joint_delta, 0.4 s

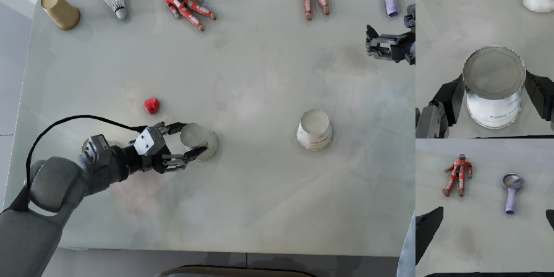R joints -66 76 51 92 -8 -28 -41, 549 -336 169, 79 21 -58, 27 -96 2, 100. L joints 79 -73 -18 -94 11 11 41, 366 44 57, 45 -63 -63, -82 -58 0, 57. Camera 146 -200 851, 26 26 -93, 7 -97 -25

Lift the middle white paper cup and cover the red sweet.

L506513490451491538514497
